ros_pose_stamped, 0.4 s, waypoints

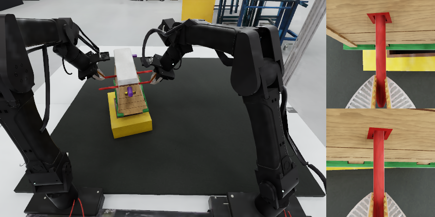R 395 57 193, 15 54 -83, 90 27 34, 7. L 401 264 202, 44 -35 -83, -89 -28 -35, 7. Camera -208 -4 563, 76 3 -65, 4 -100 0
right_pose: {position: {x: 0.3952, y: 0.0571, z: 0.1927}, orientation: {x: -0.536, y: -0.792, z: -0.276, w: 0.093}}
right_gripper: {position: 0.0069}
left_pose: {position: {x: 0.4013, y: 0.2643, z: 0.2025}, orientation: {x: -0.746, y: 0.599, z: -0.293, w: 0.003}}
left_gripper: {position: 0.0069}

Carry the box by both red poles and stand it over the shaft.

right_pose: {position: {x: 0.3947, y: 0.0699, z: 0.1905}, orientation: {x: -0.527, y: -0.801, z: -0.271, w: 0.088}}
right_gripper: {position: 0.0000}
left_pose: {position: {x: 0.3975, y: 0.2770, z: 0.1904}, orientation: {x: -0.753, y: 0.594, z: -0.284, w: 0.003}}
left_gripper: {position: 0.0000}
